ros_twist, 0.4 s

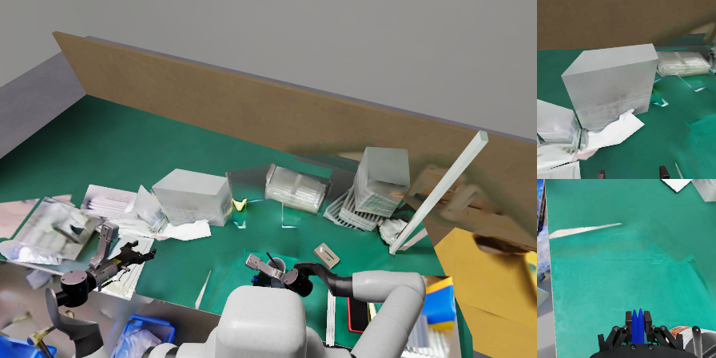R 330 42 88, 29 59 -76, 91 -41 3, 15. L 358 429 283, 75 -32 -58, -37 -93 3, 71. Camera -59 -8 1217, 62 1 -78, 3 -100 1

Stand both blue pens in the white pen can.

right_twist: {linear: {x: 0.034, y: -0.045, z: 0.110}, angular: {x: 0.61, y: -0.37, z: -0.10}}
right_gripper: {position: 0.000}
left_twist: {linear: {x: 0.000, y: 0.000, z: 0.000}, angular: {x: 0.00, y: 0.00, z: 0.00}}
left_gripper: {position: 0.071}
